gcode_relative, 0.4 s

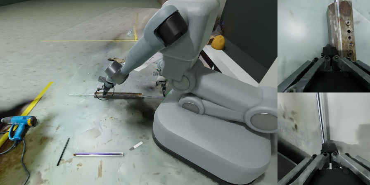R 133 -218 19, -27 20 -94, 45 -84 -30, 0. L 598 103 16, 43 7 -90, 44 -88 14, 0. Camera -209 740 877, 42 -65 -63, -84 -55 0

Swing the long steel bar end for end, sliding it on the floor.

T1 G91 G1 X-7.9 Y12.7 Z4.1 A1.7 B0.6 C2.0 S0.0
T2 G91 G1 X5.0 Y-14.3 Z6.6 A-2.6 B-1.0 C-0.3 S0.0
